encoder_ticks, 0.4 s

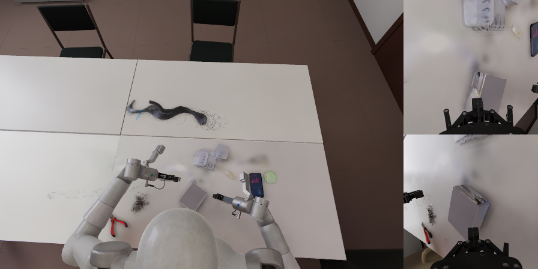R joints -23 33 -5 -122 109 51 -37, 288 -92 102, 32 67 -67, -13 -67 -73, 0. L joints -17 41 29 -97 -118 67 37, 364 107 96, 6 -63 -77, -13 -77 62, 0. Camera 59 -44 1232, 45 2 -90, 4 -100 -1
1782,2420,1989,660,3288,2623,1630,0,1858,2519,2381,944,700,2811,2467,0

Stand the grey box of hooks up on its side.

1754,2418,1955,681,3312,2602,1636,0,1791,2531,2484,1017,658,2824,2419,0
